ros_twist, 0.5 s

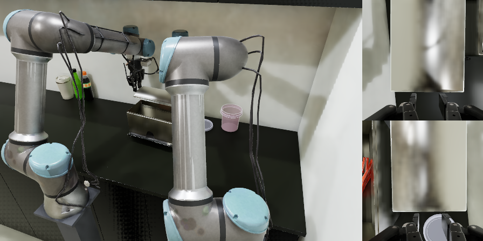R 621 74 172, 0 -1 -100, 99 -12 0, 39. L 648 334 172, 0 1 -100, -99 11 0, 40. Camera -422 -276 744, 79 27 -54, 31 -95 -1

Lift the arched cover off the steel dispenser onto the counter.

right_twist: {linear: {x: 0.000, y: 0.000, z: -0.060}, angular: {x: 0.00, y: 0.00, z: 0.00}}
right_gripper: {position: 0.040}
left_twist: {linear: {x: 0.000, y: 0.001, z: -0.060}, angular: {x: 0.00, y: 0.00, z: 0.00}}
left_gripper: {position: 0.040}
